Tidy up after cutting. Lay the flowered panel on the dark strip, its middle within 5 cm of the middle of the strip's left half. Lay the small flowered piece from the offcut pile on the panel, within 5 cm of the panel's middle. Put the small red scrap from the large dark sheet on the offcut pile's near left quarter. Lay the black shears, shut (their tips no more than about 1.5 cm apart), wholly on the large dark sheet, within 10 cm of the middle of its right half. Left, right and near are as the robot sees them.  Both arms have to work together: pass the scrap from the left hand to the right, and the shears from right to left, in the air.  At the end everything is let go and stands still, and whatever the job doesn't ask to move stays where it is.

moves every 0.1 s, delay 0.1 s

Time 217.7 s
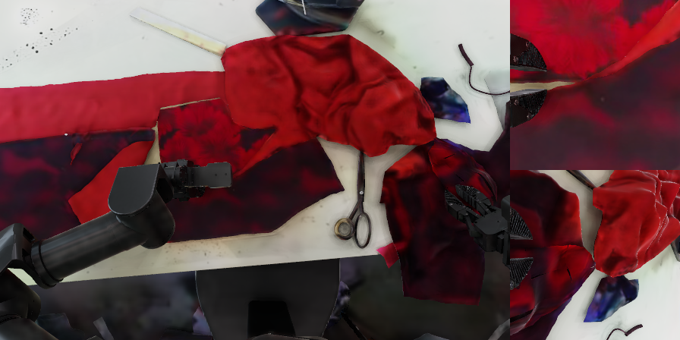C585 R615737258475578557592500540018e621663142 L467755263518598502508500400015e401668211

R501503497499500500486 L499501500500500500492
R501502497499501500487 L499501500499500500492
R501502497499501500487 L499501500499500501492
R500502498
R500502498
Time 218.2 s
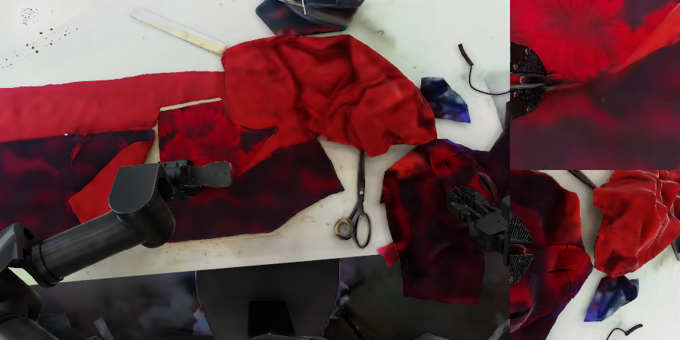C585 R615737257476578557592499540014e621663142 L467756263517599501508500400009e401668211

R500502498
R500501499
hold
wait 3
R501495501501499501490 L499493498
R502488502503499502490 L499487496
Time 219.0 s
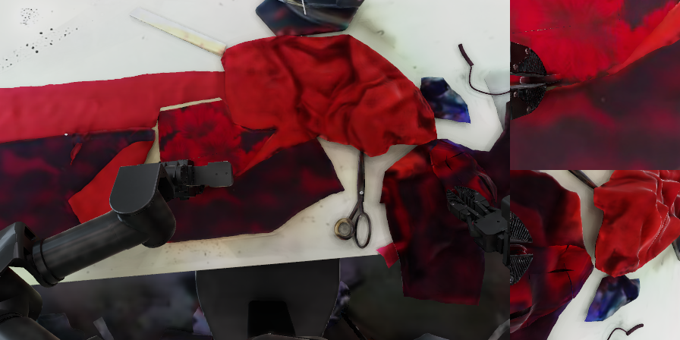C585 R615737257476579557592500540013e621663141 L467755263517599501508500400009e401668211

R503480505505499502490 L499475490
R504475508507498502490 L499467485
R502469509509497503489 L498471475
R502467509509498503490 L497479467
R501465510509498503490 L497489459
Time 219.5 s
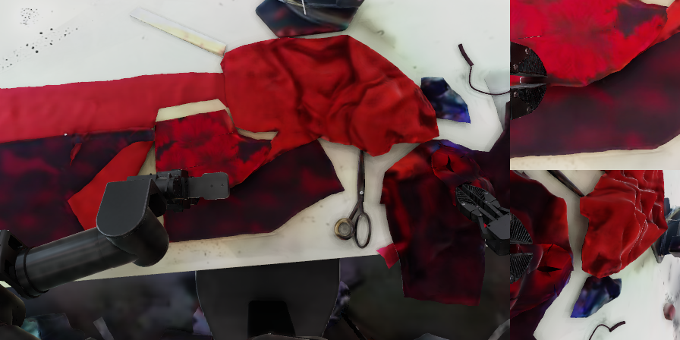C585 R616728258470572562591501542011e619662139 L465744255517599502508500400009e396663208

R499462512510497503490 L497494458
R498459512511497503490 L496500458
R496457511511497504490 L496504458
R495457511511497504490 L496512462
R496457512512497504490 L496518465
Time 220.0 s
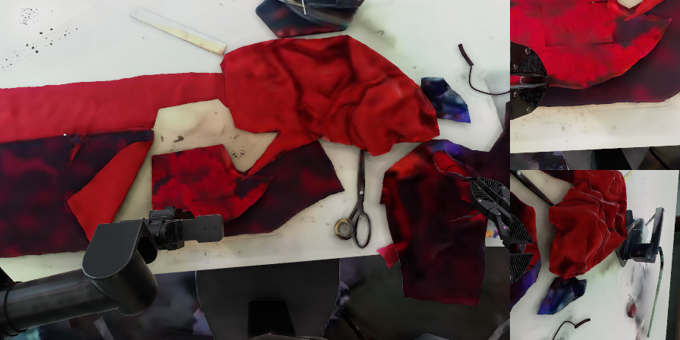C585 R615711262462560570589502546010e616662136 L463743236517599502508501400009e391659197

R497465510510497503490 L497522469
R498474508507498501490 L497524472
R499484505505499500490 L497520479
R499490504503499500490 L497515483
R499494503 L499508491500500500521
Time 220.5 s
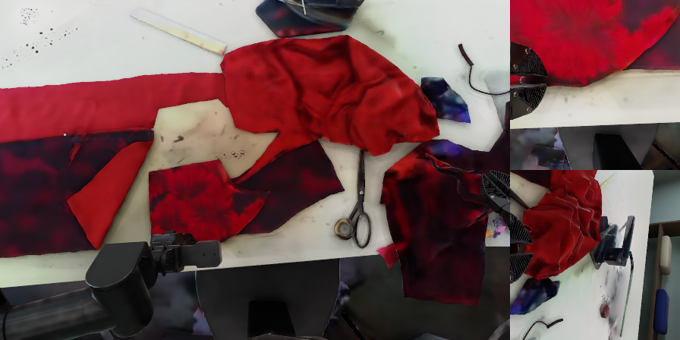C585 R614701264458551575588501548010e615663135 L462753224517599502508500400009e389658190

R499494503 L499503496500500500521
R499494503 L499500499500500500518
R499494503 L499500500500500500508
R499495503
R499497502
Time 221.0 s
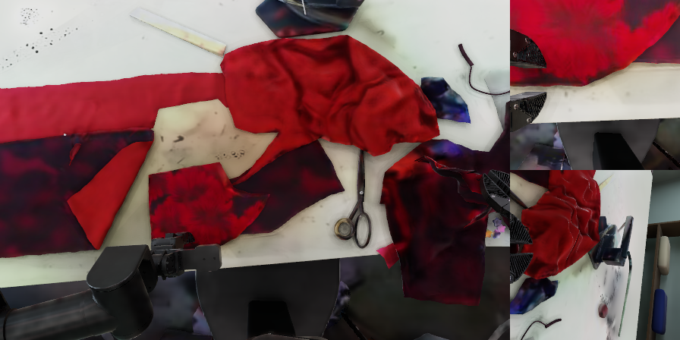C585 R614700264458550575587501548010e615663135 L461754222517598501508500400029e389657189

R499498501
hold
hold
hold
hold
